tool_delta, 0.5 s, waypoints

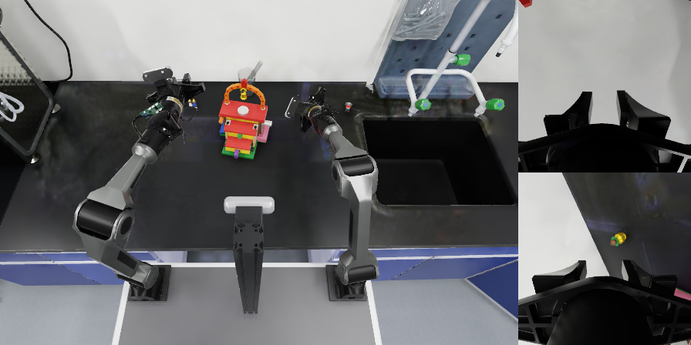R 198 902 805, -6 59 80, -37 73 -57, 47. L -216 668 692, 1 25 97, -97 26 -5, 30. Camera 1038, 2 87 50, 100 -2 0

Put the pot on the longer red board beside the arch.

R479484500506488525501 L492498501502498501500
